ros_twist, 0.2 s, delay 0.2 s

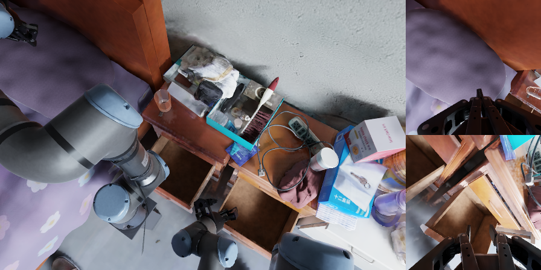R 217 -34 -31, 64 -26 -72, 48 -60 64, 42. L 272 806 362, 20 11 -97, 58 -81 3, 0. Camera 65 1 1072, 31 20 -93, 54 -84 0

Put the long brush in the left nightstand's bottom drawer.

right_twist: {linear: {x: -0.004, y: 0.001, z: -0.004}, angular: {x: -0.02, y: -0.01, z: -0.01}}
right_gripper: {position: 0.042}
left_twist: {linear: {x: 0.000, y: 0.000, z: 0.000}, angular: {x: 0.00, y: 0.00, z: 0.00}}
left_gripper: {position: 0.000}
